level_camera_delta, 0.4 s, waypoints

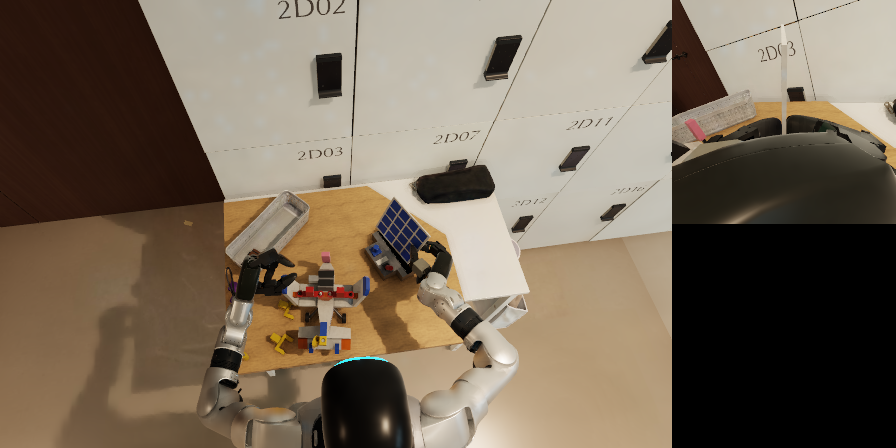R 184 970 453, -63 10 77, 76 29 58, 2, tips -27 80 126, -25 88 122, -56 43 54. L -93 854 346, 99 -1 14, -11 -71 70, 16, tips 6 72 129, 2 93 130, 43 42 58. Camera 1115, 0 88 47, 100 0 0

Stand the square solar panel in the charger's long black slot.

R512517506489510504498t500500500i500500500 L500500500500500500506t500500500i500499500
